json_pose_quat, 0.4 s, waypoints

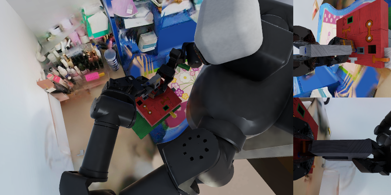R 261 -3 128, 7 100 0, 100 -7 0, 37. L 272 -3 234, -24 -66 -71, 94 -34 0, 22. Camera 111 304 1000, 17 -30 -94, -86 -51 0
{"right": {"position": [0.261, -0.003, 0.128], "rotation": [0.482, -0.516, -0.484, -0.517], "gripper": 0.037}, "left": {"position": [0.272, -0.003, 0.234], "rotation": [0.218, 0.756, 0.532, -0.313], "gripper": 0.022}}

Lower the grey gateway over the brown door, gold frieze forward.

{"right": {"gripper": 0.000}, "left": {"position": [0.271, -0.004, 0.227], "rotation": [0.221, 0.758, 0.526, -0.315], "gripper": 0.000}}
